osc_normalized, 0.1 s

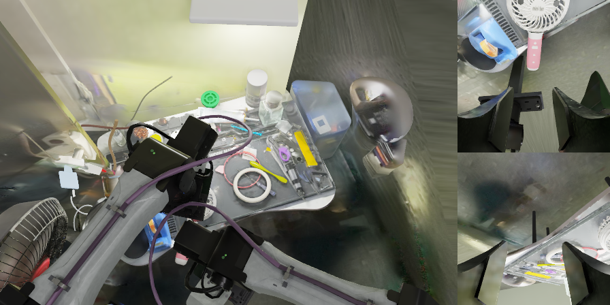R 159 12 93, 2 1 -100, 53 85 2, 65. L 233 137 160, 15 0 -99, -15 -99 -2, 47. Camera 51 29 846, 43 3 -90, 5 -100 -1

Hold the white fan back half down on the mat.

[-0.004, 0.111, -0.046, -0.015, 0.004, 0.106, -0.49, -0.019, 0.013, -0.070, 0.012, 0.048, -0.014, -0.07]
